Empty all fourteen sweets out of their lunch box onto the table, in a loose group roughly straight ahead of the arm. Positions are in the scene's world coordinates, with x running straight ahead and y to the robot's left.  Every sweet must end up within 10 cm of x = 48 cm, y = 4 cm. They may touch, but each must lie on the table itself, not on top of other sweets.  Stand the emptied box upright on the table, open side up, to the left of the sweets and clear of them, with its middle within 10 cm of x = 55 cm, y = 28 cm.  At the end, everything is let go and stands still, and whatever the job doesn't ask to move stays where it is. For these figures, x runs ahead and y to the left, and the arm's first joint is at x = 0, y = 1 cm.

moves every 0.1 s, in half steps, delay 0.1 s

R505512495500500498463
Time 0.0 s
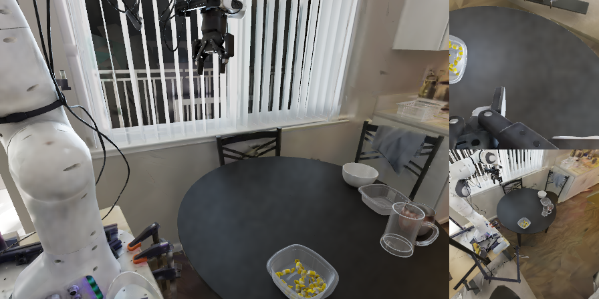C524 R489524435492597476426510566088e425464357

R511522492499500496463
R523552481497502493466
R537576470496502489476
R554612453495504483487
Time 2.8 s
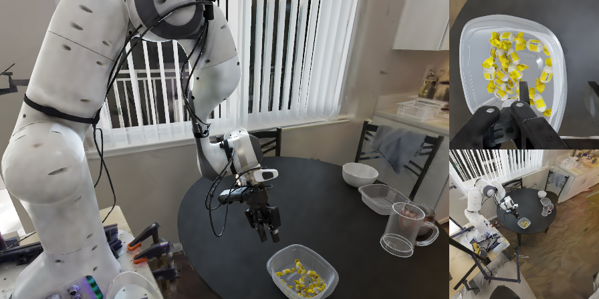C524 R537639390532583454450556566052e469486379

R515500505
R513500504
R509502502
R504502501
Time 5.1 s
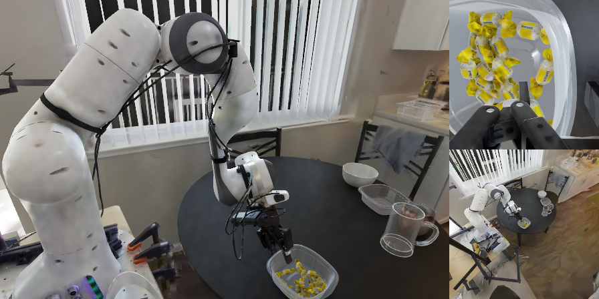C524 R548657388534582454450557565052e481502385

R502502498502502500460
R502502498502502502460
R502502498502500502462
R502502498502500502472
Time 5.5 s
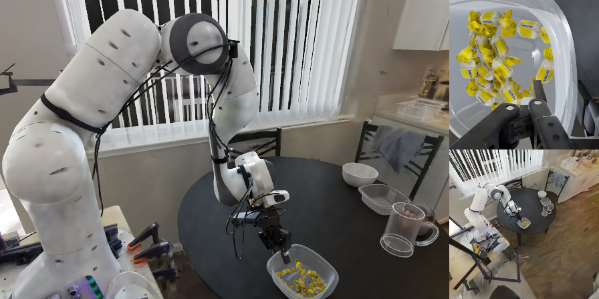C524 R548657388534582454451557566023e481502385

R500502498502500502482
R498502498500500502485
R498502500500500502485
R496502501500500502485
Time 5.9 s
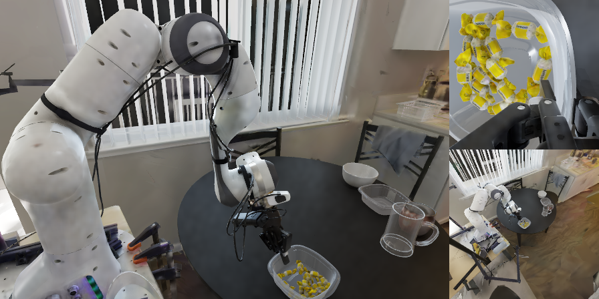C524 R549657388534583455451557566015e481502385

hold
hold
hold
hold
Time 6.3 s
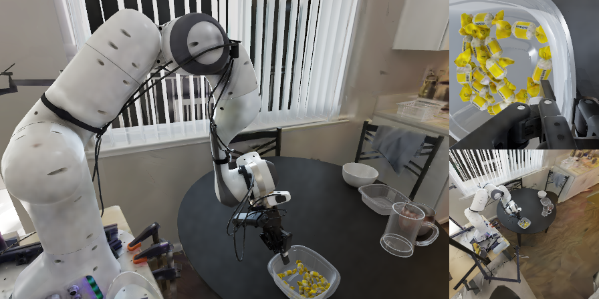C524 R549657388534583455451556567015e481502384

R493484505
R489466508
R486450513502500502490
R482432514
R471422520505500507490
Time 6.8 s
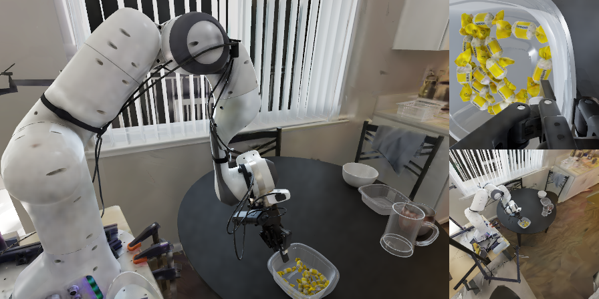C524 R548656390534583457450555567015e481501383

R458418526510500510490
R436412547520498519490
R418408563529496525490
R406404575536494530490
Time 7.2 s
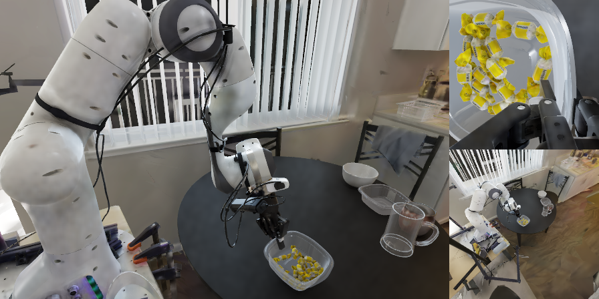C524 R544648397529588463446547570015e478494379

R401402578539492533490
R404408571542490537490
R409414564542490537490
R414426559547490542490
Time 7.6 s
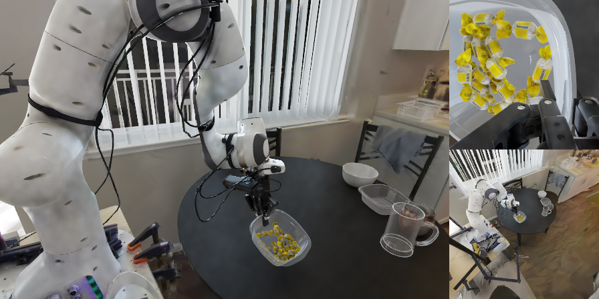C524 R533637412514598484437521575015e473485370

R418438559552490547490
R427454555554490549490
R436468549552490549490
R446486537543490543490
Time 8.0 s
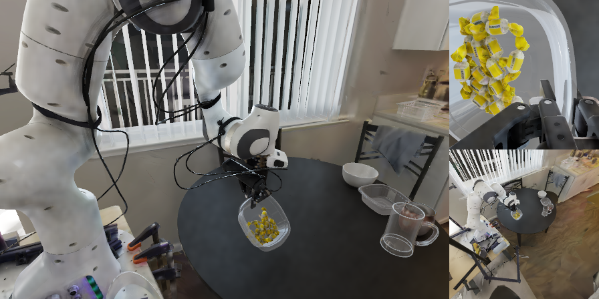C524 R523628423491599512433485573015e472482358

R453498533534492538490
R464504527521494526490
R474504523512496520490
R477502519505498513490
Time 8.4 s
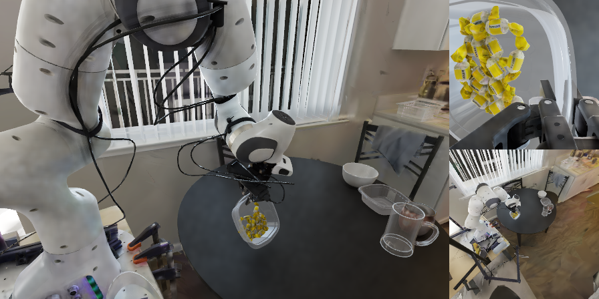C524 R519627426477593528434464566015e476484348

R478498512502498510490
R479496508500498508490
R480496504500498508490
R486498501499498506490
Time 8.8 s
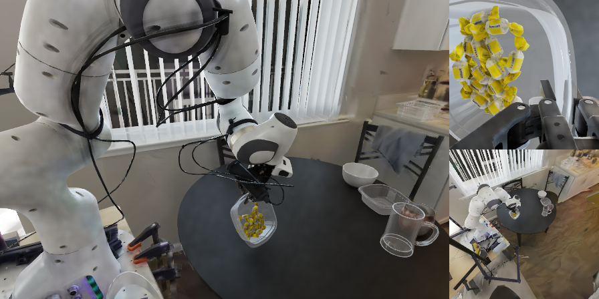C524 R518628428474592530435461565015e478486347

R492498500
R496500499
hold
hold
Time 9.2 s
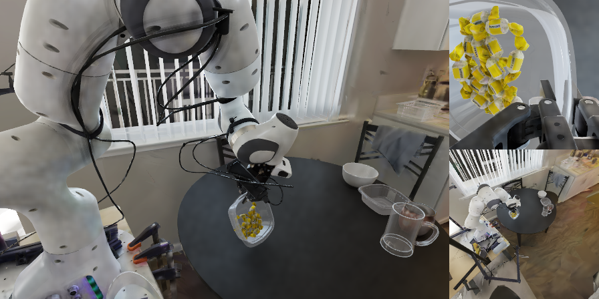C524 R516627428472591530435459564015e478486347

hold
hold
hold
R503500495
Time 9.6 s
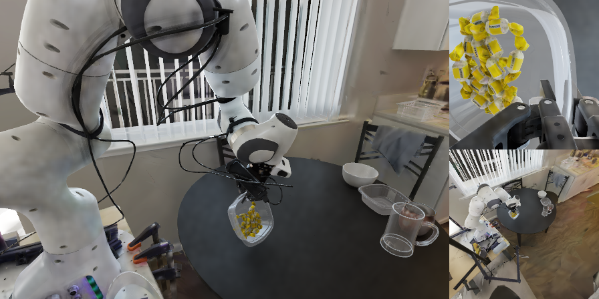C524 R516627429471591529435459564015e478486347

R503500495
R501500496
hold
hold
hold
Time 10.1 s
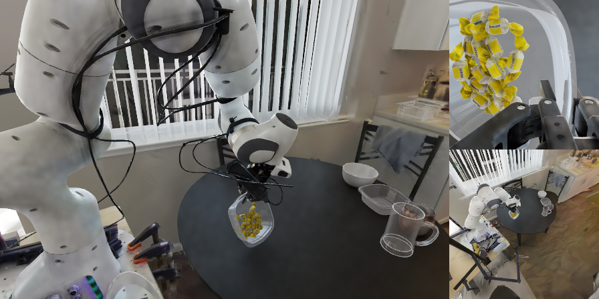C524 R516627428472591529435459564015e478486348

hold
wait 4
R496504501505502507490
R496506501512502512490
R502504498523500522490
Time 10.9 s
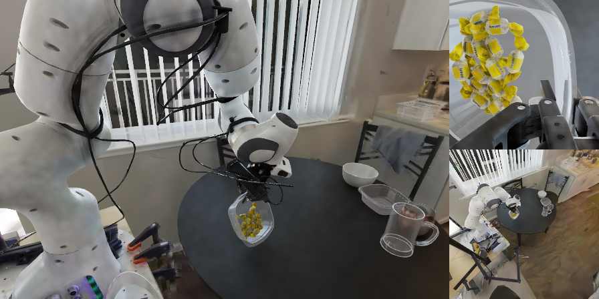C524 R516627428471591529436459565015e478486347

R509502494532500530490
R520494496542502539490
R529486501551502543490
R532484508553504543490
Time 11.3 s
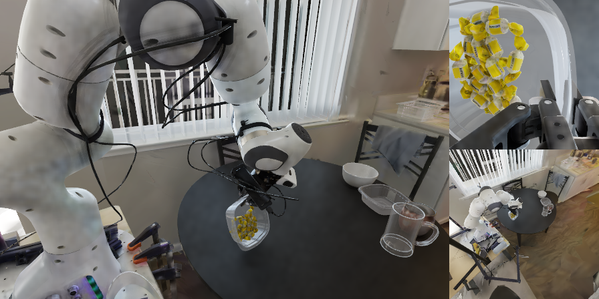C524 R515627424459583537442445560015e481490341

R531484514555504542490
R523486526550504537490
R516488532545504532490
R508488541540504529490
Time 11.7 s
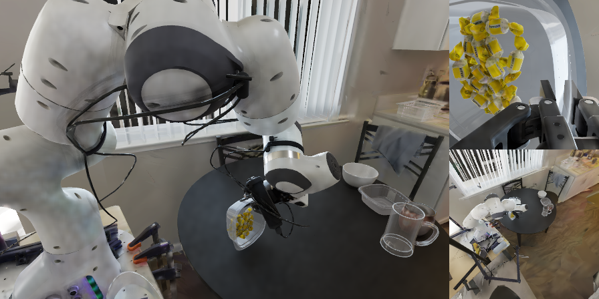C524 R517625422444565552456424547015e488501330

R500488545536504526490
R493488548533504524490
R487490549533504522490
R483492548531504523490
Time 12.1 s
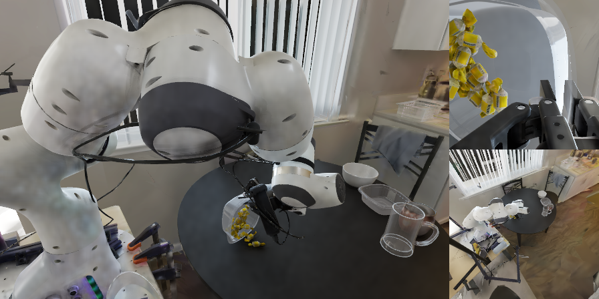C524 R514625426437550560466413537015e492510325

R481492548531504523490
R484494546528506521490
R486496543528506521490
R493498536528506521490
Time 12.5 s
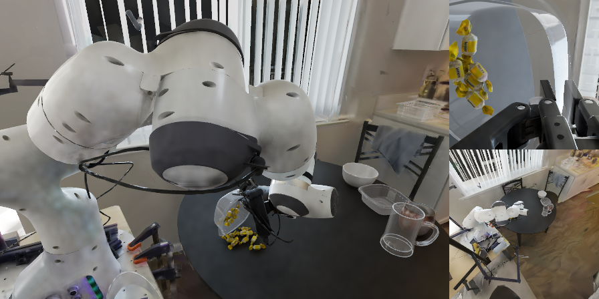C524 R509624432433537564475407527015e495518324

R498500531528506521490
R510500520529506523490
R518502511529506523490
R526504499531506523490
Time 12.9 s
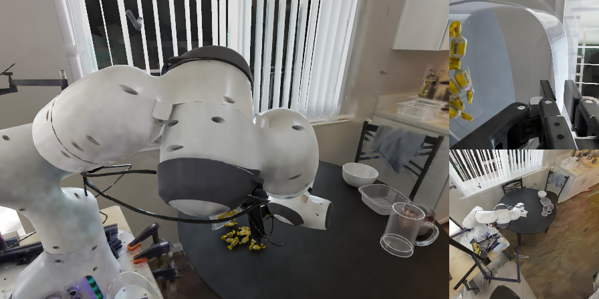C524 R506624435430524567485403518015e497526323

R529506492531506525490
R526504495527506521490
R523504502524506518490
R510496522512506508490
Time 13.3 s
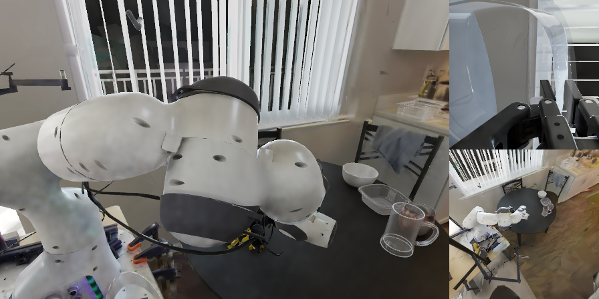C524 R508624434429509569495400508015e498535321

R499488539502504498490
R483474569486500480490
R469468595469500465490
R447468618451496448490
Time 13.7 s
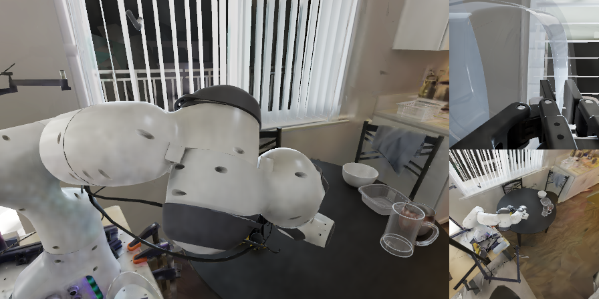C524 R508622439430509570493400506015e498535323

R430472625437494437490
R420488625427492428490
R419504619422494421490
R427524606423494419490
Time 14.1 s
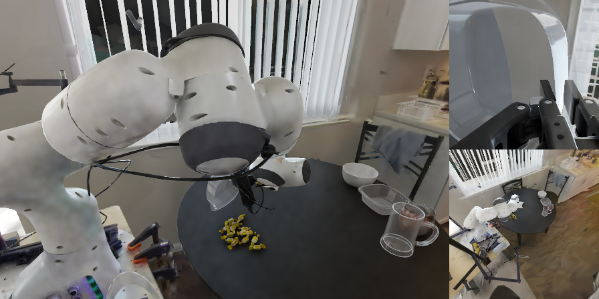C524 R498618461435544562468410530015e496516339

R439534595427494418490
R455542582431496418490
R473540572438498422490
R494526552458502439490
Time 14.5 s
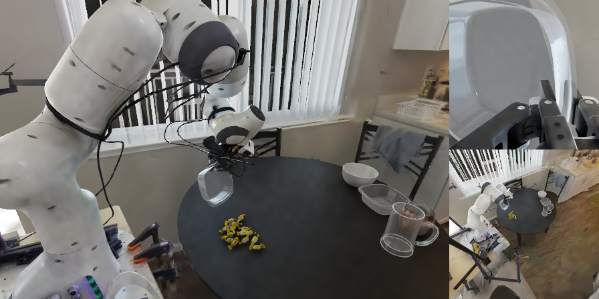C524 R484623478456583534437444554015e482495371

R500530553462502442490
R513532536471502455490
R506554544464502450490
R503552538470502461490
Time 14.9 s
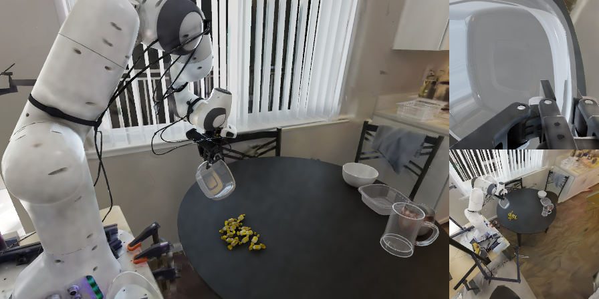C524 R480626486482597515424476561015e463489390

R497576547460500449490
R494598554449498438490
R502622555446498431490
R505640558448498431490
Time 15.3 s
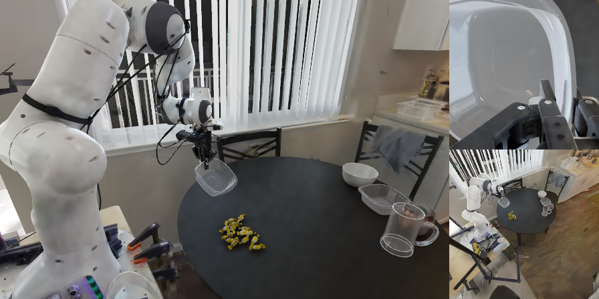C524 R478630491508600494421510561015e450494404

R517638546458498441490
R533630534466498452490
R543612520475500464490
R545594510483500475490
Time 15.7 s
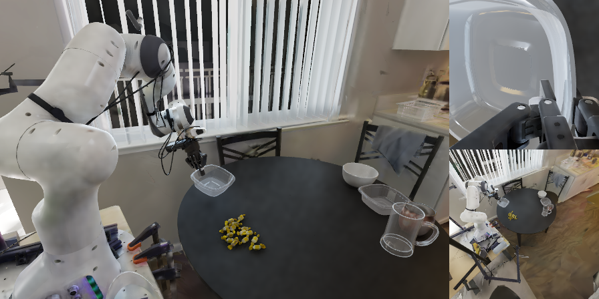C524 R475643497534590474428543554015e438510420

R538584505488500482490
R531578500491500485490
R524572497494500489490
R519568494494500491490
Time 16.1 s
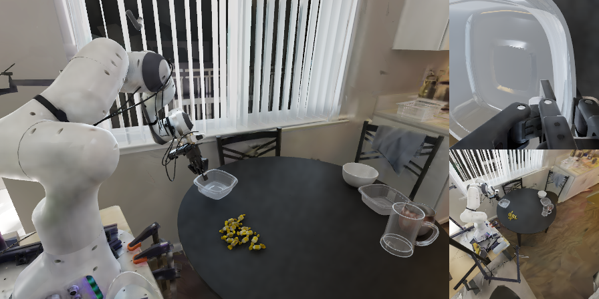C524 R478650499541586470431550552015e436520425

R517558493494500491537
R515550491495500493537
R515546491495500493536
R515544491495500495533
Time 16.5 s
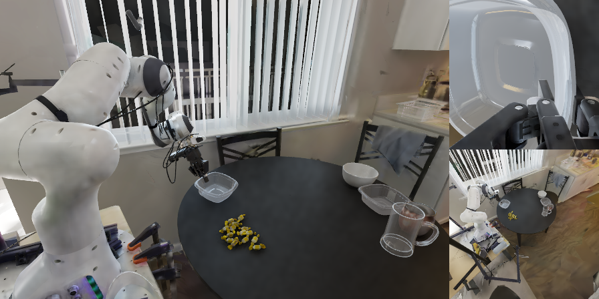C524 R478652499542586469432552552023e435523426

R514544489497500494523
R514544487497500494514
R510542488
R507534493
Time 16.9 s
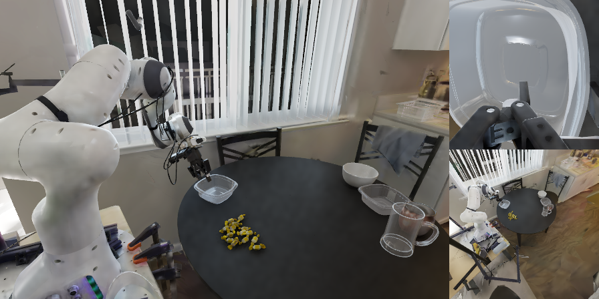C524 R479654499543584468433554551051e435525427

R506520497
R502506502
R501496504
R498494502
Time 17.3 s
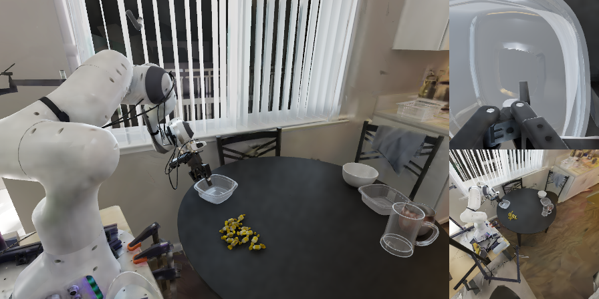C524 R480658498545583468434555551051e436528427

R496494499
R495496497
R493498495
R495498495
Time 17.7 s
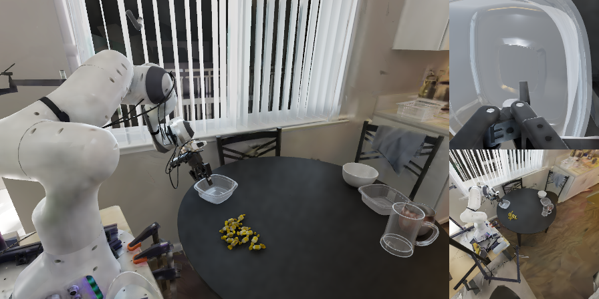C524 R481658499544584468434555551051e436528427

R495496495
R497496494
R499496494
R499496494
R499496494
R499496494
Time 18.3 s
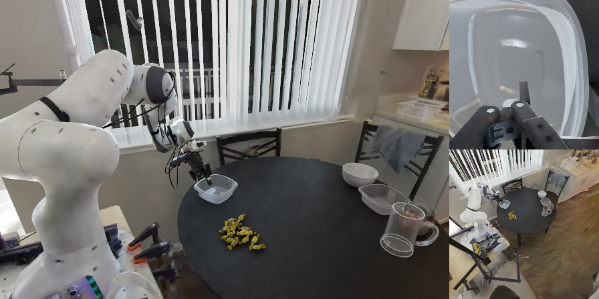C524 R480658499544584468434554551051e436528427

R499498496
hold
hold
hold
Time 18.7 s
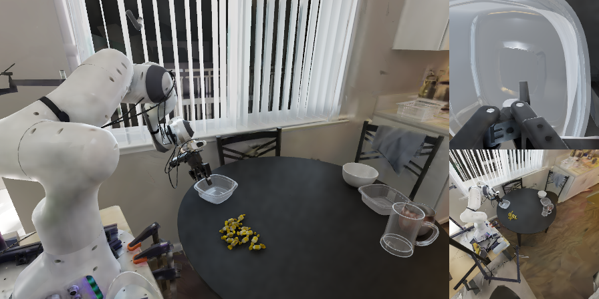C524 R480658498544584468433554551051e436527427

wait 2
R497492505
R493484507
R484462513
R477442517
R474414505499500504500
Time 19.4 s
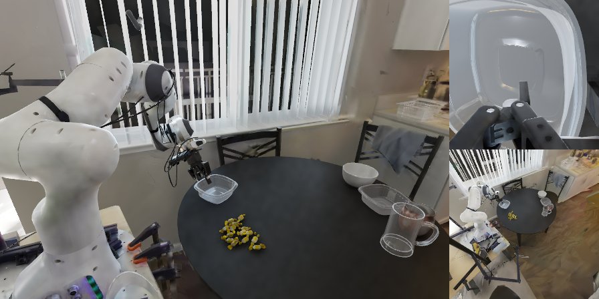C524 R479655499544584469433554551051e436525427

R474396493501502506500
R487384456505506515500
R499380421506510523500
R516380381511514535500
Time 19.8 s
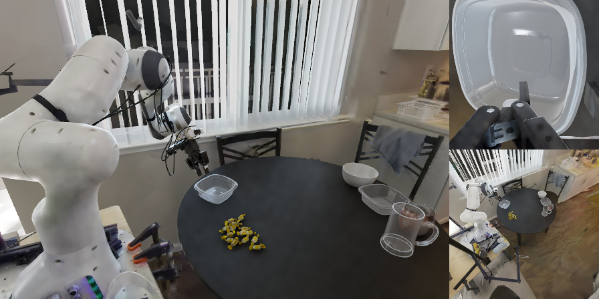C524 R477641500542586470432552552051e436515422

R527380356516514542500
R533380341521516545500
R529378335523516544500
R526376336522516543500
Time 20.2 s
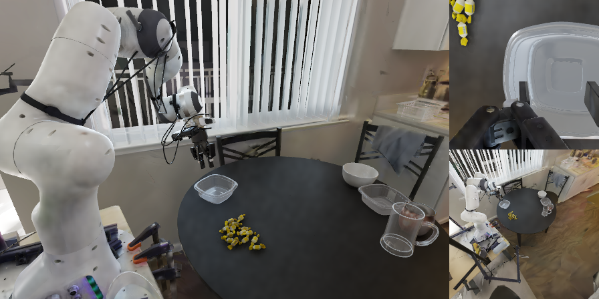C524 R483624482523593472428536559051e443493407

R521376343524514542500
R516388362523514536500
R516400381523514532500
R508426417519510525500
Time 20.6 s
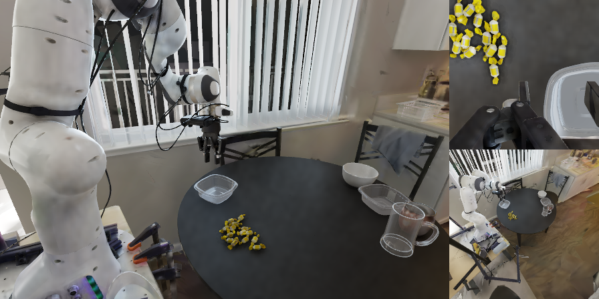C524 R489606459502598479427516567051e444476385

R502446445516508519500
R495470474510506512500
R493484493506504509500
R493492505503504507500
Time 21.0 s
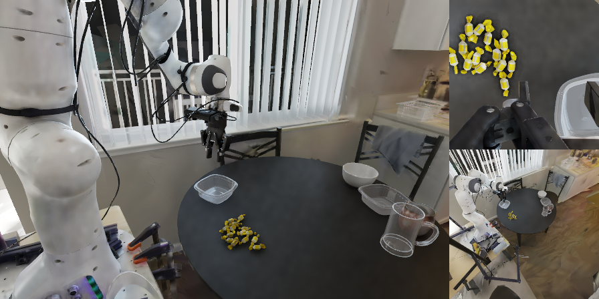C524 R491598448494599485428506569051e440470373

R496496509503504506500
R496496513503504506500
R498494513503504506500
R500494512503504504500
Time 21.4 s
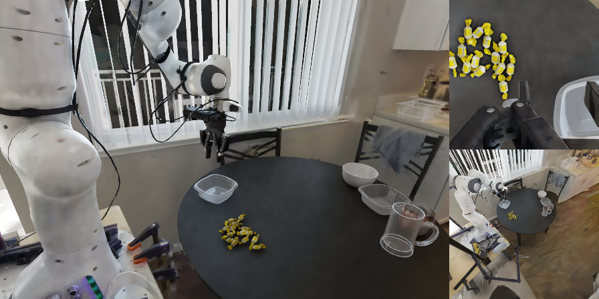C524 R490598448493599485428505570051e439469373

R502494510
R505494507
R505496505
R505498503
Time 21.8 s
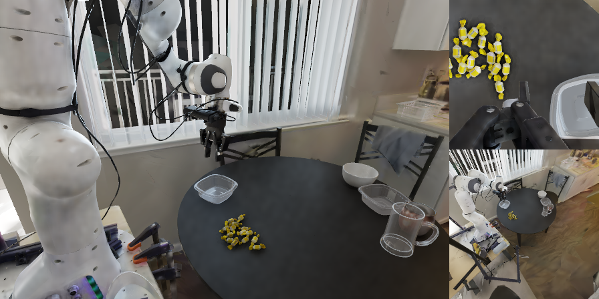C524 R489598449492599487429503571051e439469373

R504500501
R504502501
R502504500
R500504500
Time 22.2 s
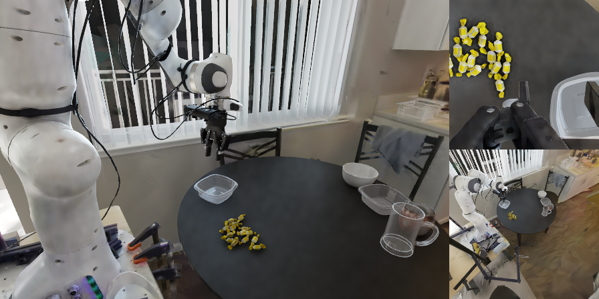C524 R490597449492599487430503571051e440470373

R500504502
R500504502
R500504502
R500504502
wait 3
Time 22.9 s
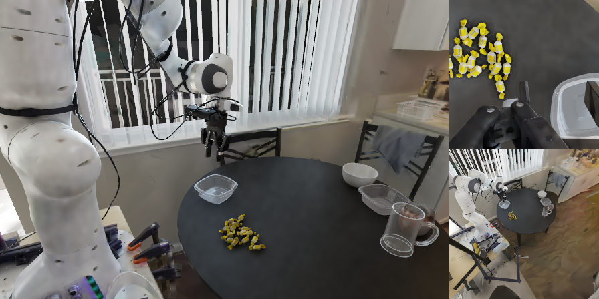C524 R490598449491599486430503571051e440470373

hold
hold
hold
hold
